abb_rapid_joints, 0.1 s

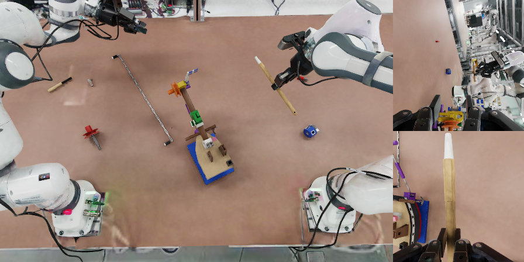R joints 26 -25 -2 -145 23 125 -18, 360 -280 291, -6 33 -94, 50 -80 -32, 13. L joints 12 44 -21 -78 -60 90 42, 632 230 300, -30 -93 -19, -22 -12 97, 37. Camera -85 18 1042, 34 0 -94, -1 -100 -1
T_ROB_R: MoveAbsJ [26.0,-25.0,-1.5,-145.4,22.8,124.7,-18.0], vmax, fine, tool0;
T_ROB_R: g_MoveTo 13.4;
T_ROB_L: MoveAbsJ [11.8,44.1,-21.4,-78.5,-60.5,90.3,41.5], vmax, fine, tool0;
T_ROB_L: g_MoveTo 36.6;

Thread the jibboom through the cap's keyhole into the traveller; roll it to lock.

T_ROB_R: MoveAbsJ [28.1,-14.4,-1.7,-136.8,26.6,127.1,-19.6], vmax, fine, tool0;
T_ROB_R: g_MoveTo 0.4;
T_ROB_L: MoveAbsJ [11.8,44.5,-21.8,-77.9,-60.1,89.7,41.3], vmax, fine, tool0;
T_ROB_L: g_MoveTo 36.0;
